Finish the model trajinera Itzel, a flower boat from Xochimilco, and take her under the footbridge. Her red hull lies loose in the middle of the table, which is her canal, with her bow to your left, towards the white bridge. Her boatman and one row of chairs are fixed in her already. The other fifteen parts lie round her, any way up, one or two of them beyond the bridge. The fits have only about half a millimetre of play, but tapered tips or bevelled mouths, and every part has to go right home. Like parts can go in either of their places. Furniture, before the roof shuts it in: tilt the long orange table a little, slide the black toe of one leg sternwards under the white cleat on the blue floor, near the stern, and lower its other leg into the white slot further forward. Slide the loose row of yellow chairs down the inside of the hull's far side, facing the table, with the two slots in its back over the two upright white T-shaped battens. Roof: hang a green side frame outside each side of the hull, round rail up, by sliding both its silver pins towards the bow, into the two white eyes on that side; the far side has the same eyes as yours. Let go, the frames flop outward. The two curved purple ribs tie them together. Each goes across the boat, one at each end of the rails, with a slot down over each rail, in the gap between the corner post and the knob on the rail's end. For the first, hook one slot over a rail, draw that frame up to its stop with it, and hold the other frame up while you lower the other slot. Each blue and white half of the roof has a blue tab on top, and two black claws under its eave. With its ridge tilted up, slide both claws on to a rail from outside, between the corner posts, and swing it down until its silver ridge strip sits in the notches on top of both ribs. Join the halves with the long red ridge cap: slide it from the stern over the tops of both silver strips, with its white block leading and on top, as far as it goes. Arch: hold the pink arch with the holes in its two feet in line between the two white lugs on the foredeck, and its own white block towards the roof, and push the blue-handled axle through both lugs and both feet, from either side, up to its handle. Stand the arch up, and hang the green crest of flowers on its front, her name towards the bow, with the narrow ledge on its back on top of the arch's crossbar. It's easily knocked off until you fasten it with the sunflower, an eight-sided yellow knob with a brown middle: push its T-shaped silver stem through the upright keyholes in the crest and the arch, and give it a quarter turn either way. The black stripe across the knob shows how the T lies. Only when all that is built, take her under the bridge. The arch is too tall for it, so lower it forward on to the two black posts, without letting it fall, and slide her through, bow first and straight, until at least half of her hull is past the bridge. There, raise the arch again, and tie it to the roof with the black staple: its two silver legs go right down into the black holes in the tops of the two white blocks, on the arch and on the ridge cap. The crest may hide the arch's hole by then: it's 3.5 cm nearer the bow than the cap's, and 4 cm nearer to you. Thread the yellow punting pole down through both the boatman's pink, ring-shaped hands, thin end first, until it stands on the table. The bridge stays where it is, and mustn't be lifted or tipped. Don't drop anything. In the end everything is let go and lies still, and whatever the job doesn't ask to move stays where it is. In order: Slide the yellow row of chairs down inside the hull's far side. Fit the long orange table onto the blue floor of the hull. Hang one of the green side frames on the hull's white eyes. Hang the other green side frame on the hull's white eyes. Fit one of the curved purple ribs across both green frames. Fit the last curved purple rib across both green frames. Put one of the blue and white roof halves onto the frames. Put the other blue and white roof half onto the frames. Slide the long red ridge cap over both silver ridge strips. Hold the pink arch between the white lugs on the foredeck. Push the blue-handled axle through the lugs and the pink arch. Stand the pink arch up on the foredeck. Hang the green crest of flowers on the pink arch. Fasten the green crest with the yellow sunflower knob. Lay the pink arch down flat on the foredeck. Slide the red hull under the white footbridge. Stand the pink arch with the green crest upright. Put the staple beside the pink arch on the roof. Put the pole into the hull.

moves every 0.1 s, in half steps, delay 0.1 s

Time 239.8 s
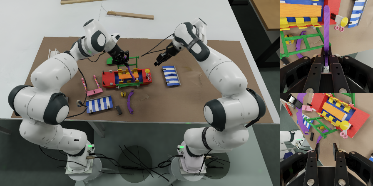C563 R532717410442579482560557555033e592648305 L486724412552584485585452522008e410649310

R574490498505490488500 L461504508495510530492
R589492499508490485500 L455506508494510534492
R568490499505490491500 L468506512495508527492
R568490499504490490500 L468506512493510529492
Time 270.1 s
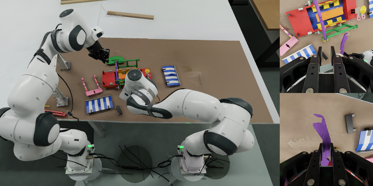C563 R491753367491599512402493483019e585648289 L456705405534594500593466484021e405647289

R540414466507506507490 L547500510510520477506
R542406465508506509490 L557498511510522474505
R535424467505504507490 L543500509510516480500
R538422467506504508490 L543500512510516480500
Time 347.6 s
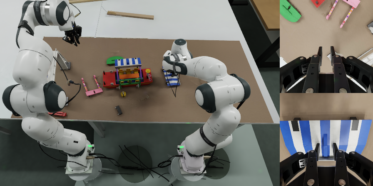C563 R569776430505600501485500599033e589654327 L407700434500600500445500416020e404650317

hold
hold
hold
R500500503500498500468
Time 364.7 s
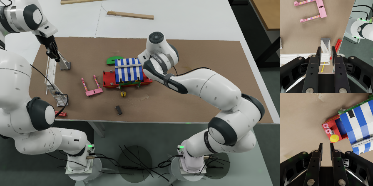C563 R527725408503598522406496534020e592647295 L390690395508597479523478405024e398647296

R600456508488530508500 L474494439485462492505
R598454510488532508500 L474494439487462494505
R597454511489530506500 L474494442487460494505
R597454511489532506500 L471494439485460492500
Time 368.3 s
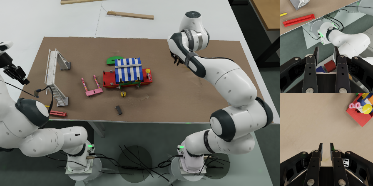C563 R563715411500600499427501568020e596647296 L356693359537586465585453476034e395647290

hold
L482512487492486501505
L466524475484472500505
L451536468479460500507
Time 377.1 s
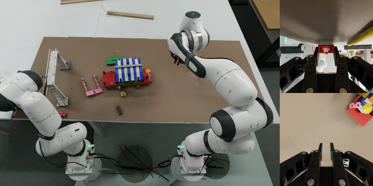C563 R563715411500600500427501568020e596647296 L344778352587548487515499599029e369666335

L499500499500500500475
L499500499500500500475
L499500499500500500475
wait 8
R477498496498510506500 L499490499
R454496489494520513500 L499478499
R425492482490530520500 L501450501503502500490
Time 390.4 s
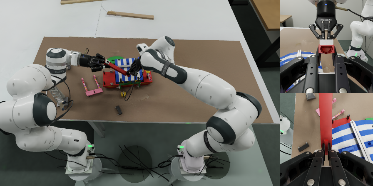C563 R486721395439579500512509599008e590648297 L461706399599511488489491401026e399647300

R503498500500500500492
R503498500500500500492
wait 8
L500502500500500500514
L500502500500500500514
L500502500500500500514
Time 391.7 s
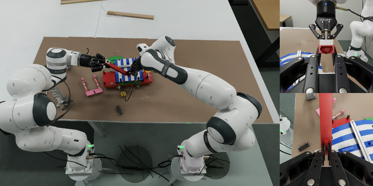C563 R486721395439579500512509599008e590648297 L461705399599511488489491401028e399647300

L500502500500500500509
R497502497
R494504495
R494504495
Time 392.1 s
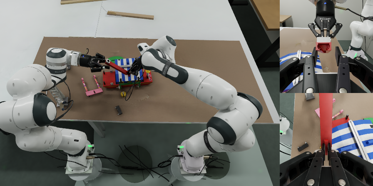C563 R487721395439579500512509599008e590648297 L461706399599511488489491401039e399647300

R494504495
R496504496
R497504497
hold
L483498504
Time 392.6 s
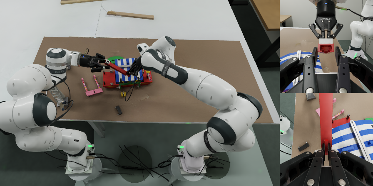C563 R486721395439579500512509599008e590648297 L461706399599511488489491401039e399647300

L466496505
L452494506
L444492509
L443490511
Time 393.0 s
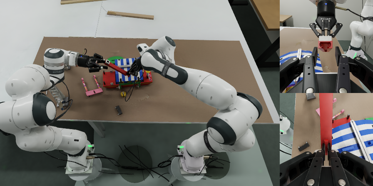C563 R486721395439579500512509599008e590648297 L457706399599511488489490401039e398647300

L444492515
L440492514
L437494514
R516500512500498494492 L429500493
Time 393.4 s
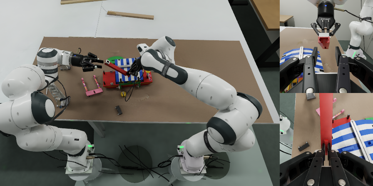C563 R486721395439579500512509599008e590648297 L449704399599511489490490401039e397647300

R532502521501496490492 L425506473
R543500527502496489492 L430508465
R563500540503494481492 L432508453
R577500546504492477492 L433508443
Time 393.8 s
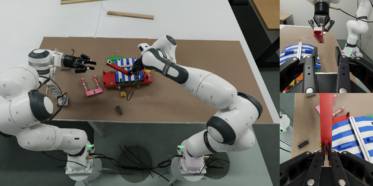C563 R490722396441581499511509599008e590648297 L438705396599511488489489401039e396647300

R587502553504490474492 L432508435
R590502555504490474492 L436506433
R590502558504490474492 L441506434
R590504558505490473492 L444506437
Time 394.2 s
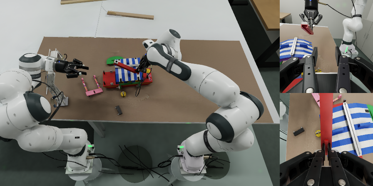C563 R502723402451587498507507600008e591648299 L427707388599511487489488401039e394647297

R567502546503492479492 L462502453
R567500546503492479492 L468502461
R572500548504490477492 L474502463
R585500554504490474492 L471502464
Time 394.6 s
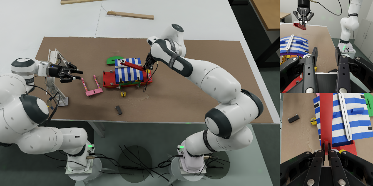C563 R513724407459591497504505600008e591648302 L420708381599511488489488401039e394647294

R568498547504492480492 L477500472
R570498548503492479492 L486498480
R574500549504492477492 L495498488
R585500554505490473492 L499498492
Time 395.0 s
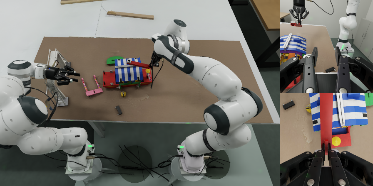C563 R524725413468595497500503600008e591648305 L417708378599511488489488401039e393647293

R567498546503494479492 L501498493
R570498548503492479492 L500498494
R575498551504492477492 L500498494
R587498556505490473492 L498500496
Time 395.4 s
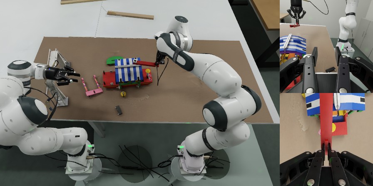C563 R534726418478597497496502600008e591649308 L417708377599511488489490401039e393647292

R568496547503494479492
R568498547503494479492
R565500547503492479492
R565500547504492477492
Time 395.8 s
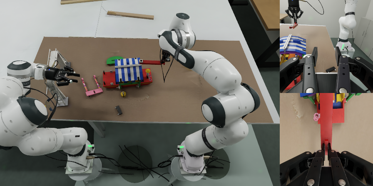C563 R544727423487599498493501600008e591649311 L417708377599511488489491401039e393647292

R556498542503494481492
R538506536503496484492
R523514528503496487492
R516518525503496487492
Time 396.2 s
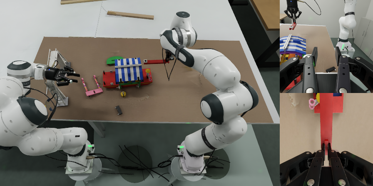C563 R551728427494600498490501599008e591650314 L417708377599511488489491401039e393647292

R511516523505498488492
R503514521505498491492
R496512520507498493492
R491510519507500495492
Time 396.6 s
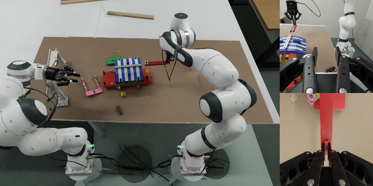C563 R552732427497600497489503599008e590651316 L417708377599511488489491401039e393647292

R490510520508500494492
R491508519508500494492
R494504519508500494492
R497502519510502495492
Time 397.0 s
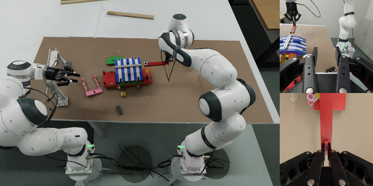C563 R551734428497600496488504599008e590651317 L417708377599511488489491401039e393647292

R498498517510502495492
R498498517508502497492
R500498516507502495492
R501498511507502495492
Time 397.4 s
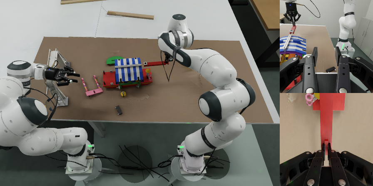C563 R551734429498600498487502599008e590651317 L417708377599511488489491401039e393647292

R499500507505502497492
R499500504
hold
R504500498
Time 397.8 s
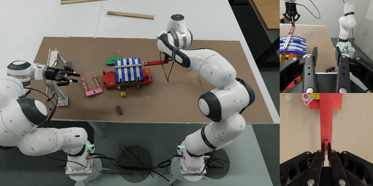C563 R550734430499600500488500599008e589651317 L417708377599511488489491401039e393647292

R504500498
hold
hold
hold
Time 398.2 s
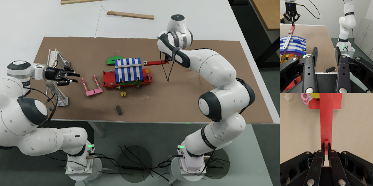C563 R551734430499600500488500599008e589651317 L417708377599511488489491401039e393647292

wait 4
R497498495
R492500491500500503492
R490500491
R487500491
R483498493
R481498494
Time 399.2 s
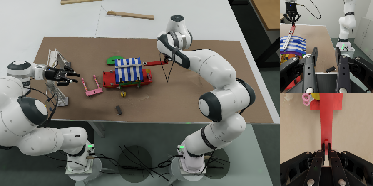C563 R550734429499600501488499599008e589651317 L417708377599511488489491401039e393647292

R486498495
R490498496
R491498498
R494498498
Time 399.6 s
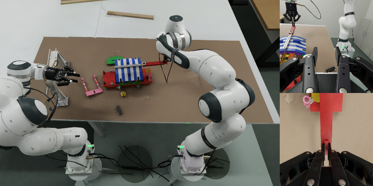C563 R548734429499600501488499599008e589651317 L417708377599511488489491401039e393647292

R494498498
R494498498
R494500498
R496500499
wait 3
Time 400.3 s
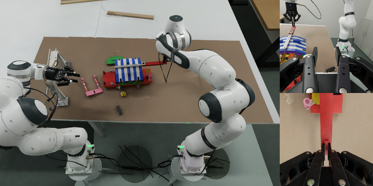C563 R548734429498600500488499599008e589651317 L417708377599511488489491401039e393647292

hold
R500500500
R497500500
R493500499
R490500499
R490500499
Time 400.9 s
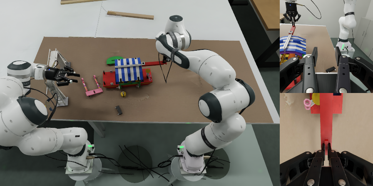C563 R547734428498600500488499599008e589651317 L417708377599511488489491401039e393647292

R492500501
R489500501
R486500501
R483502501
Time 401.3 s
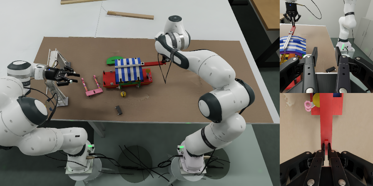C563 R546734428498600500488499599008e589651316 L417708377599511488489491401039e393647292

R480502501
R479502503
R476502503
R480502504
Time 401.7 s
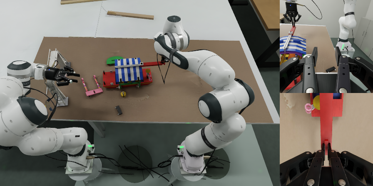C563 R544734427498600500489499599008e589651316 L417708377599511488489491401039e393647292

R485502505
R488502505
R488502505
R489502506
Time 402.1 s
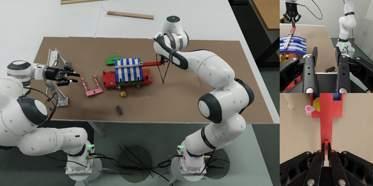C563 R543734427498600501489499599008e589651316 L417708377599511488489491401039e393647292

R490502505
R495502506
R500500506
R504500504
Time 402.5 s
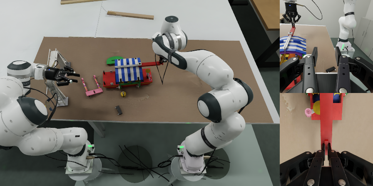C563 R541734428498600501488499599008e588651317 L417708377599511488489491401039e393647292

R507500501
R508500499
R507500498
R507500498
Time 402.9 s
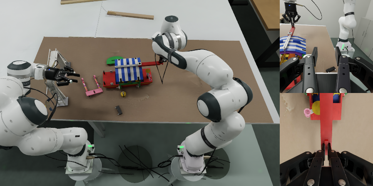C563 R541734428498600501488499599008e588651318 L417708377599511488489491401039e393647292

R504500498
R504500498
R504500498
hold
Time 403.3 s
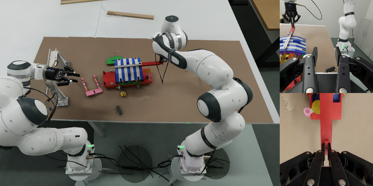C563 R542734428498600501488499599008e588651318 L417708377599511488489491401039e393647292

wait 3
R487500497
R473500495
R460500494
R451500494
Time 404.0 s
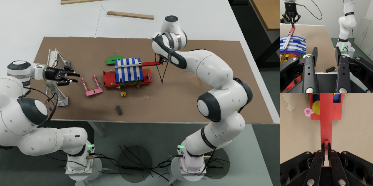C563 R541734428498600500488499599008e588651318 L417708377599511488489491401039e393647292

R449500495
R451498494
R453498496
R453498496
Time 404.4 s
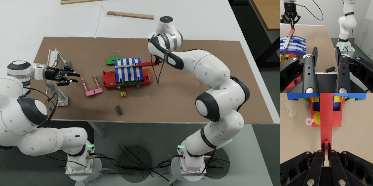C563 R534734427497600500488500599008e586652319 L417708377599511488489491401039e393647292

R453498496
R453498496
R454498497
R452498497
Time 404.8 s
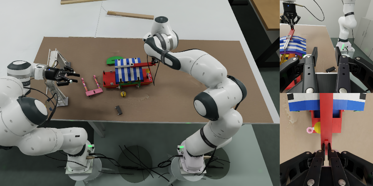C563 R527734426497600500488500599008e584653320 L417708377599511488489491401039e393647292

R452498497
R450498496
R450498496
R452498497
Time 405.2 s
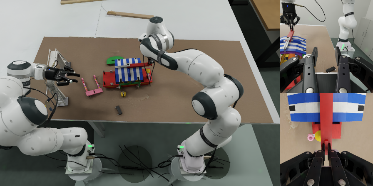C563 R521734425497600500488500599008e583654322 L417708377599511488489491401039e393647292

R452498497
R452498497
R452498497
R456500498
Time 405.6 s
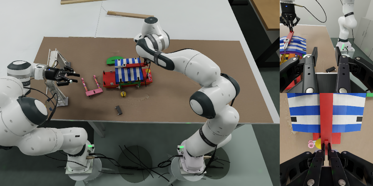C563 R514734424497600500488500599008e580655324 L417708377599511488489491401039e393647292

R462500498
R467500498
R472500499
R474498499
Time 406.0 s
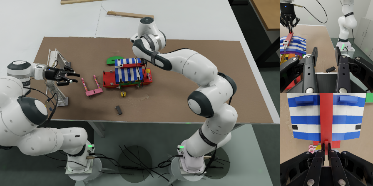C563 R509734424498600500488500599008e579656325 L417708377599511488489491401039e393647292

R477498499
R479500500
R479500500
R479500500
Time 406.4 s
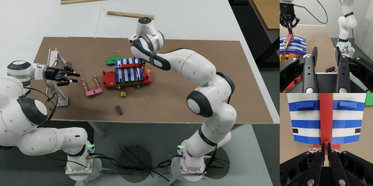C563 R507734423498600500488500599008e578656326 L417708377599511488489491401039e393647292

R482500500
R487500499
R490500499
R492500501
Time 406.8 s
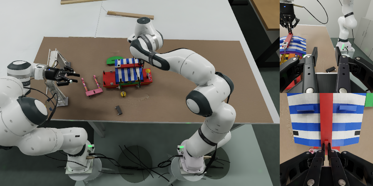C563 R506734423498600500488500599008e577657327 L417708377599511488489491401039e393647292

R492498501
R492498501
R494500500
R496500502
hold
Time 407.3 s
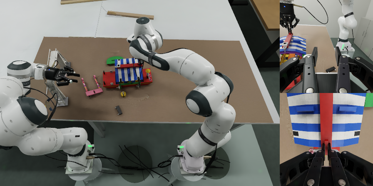C563 R505734423498600500488500599008e577657327 L417708377599511488489491401039e393647292

hold
hold
hold
R497500500500500503514
R497500500500500503512
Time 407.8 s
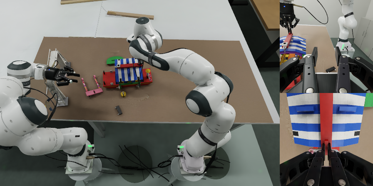C563 R505734423499600500488499599008e577657327 L417708377599511488489491401039e393647292

R497500500500500503512
hold
R504498504
R506498505
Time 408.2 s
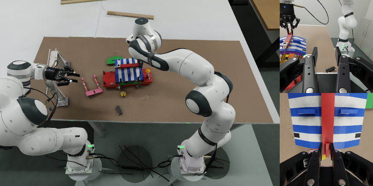C563 R504734423498600500488500599020e577657327 L417708377599511488489491401039e393647292

R504498504
hold
hold
R498500496
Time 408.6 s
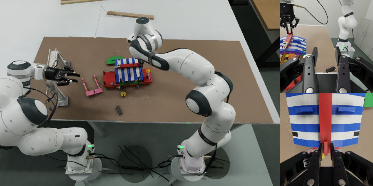C563 R505734424498600501489499599020e577657327 L417708377599511488489491401039e393647292

R500500494
R501484496 L497500519507508514500
R504466496 L492502536514518526500
R508448494 L489504552521526537500
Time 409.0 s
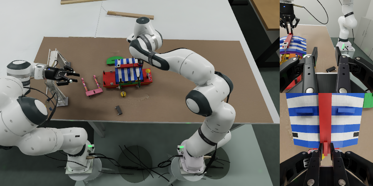C563 R504733424497600501489499599020e577657327 L416708378598513487488492401039e393647293

R515434492 L490510563525530544500
R546440482 L491516564527530542500
R574450477496498496500 L488522562527528539500
R588464473496498496500 L488522553523524534500
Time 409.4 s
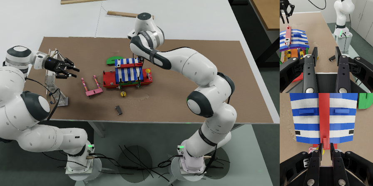C563 R506726424496600502489497599020e578656325 L415706385592532477477498403039e394647298

R600476468496498496500 L487526545522522533500
R605484462496496496500 L487528539523522531500
R611488456496496496500 L489530536523522531500
R584492459496496496500 L492524527518516524500
